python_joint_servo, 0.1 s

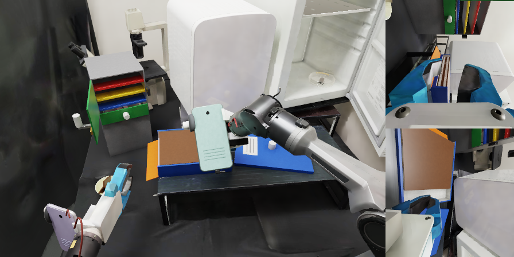R joints 36 77 -77 -17 54 76, 389 -121 229, 70 14 -70, 70 7 71, 0. L joints -52 38 -17 -87 -43 124, 312 150 196, 98 -21 -5, 5 1 100, 37. Camera -219 32 744, 79 -9 -61, -12 -99 -1
right.servo_j([0.630, 1.348, -1.348, -0.290, 0.937, 1.329])
right.gripper.move(0.000)
left.servo_j([-0.912, 0.655, -0.302, -1.511, -0.748, 2.164])
left.gripper.move(0.037)

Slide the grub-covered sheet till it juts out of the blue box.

right.servo_j([0.635, 1.359, -1.350, -0.325, 0.948, 1.324])
left.servo_j([-0.931, 0.740, -0.325, -1.483, -0.802, 2.102])
left.gripper.move(0.036)
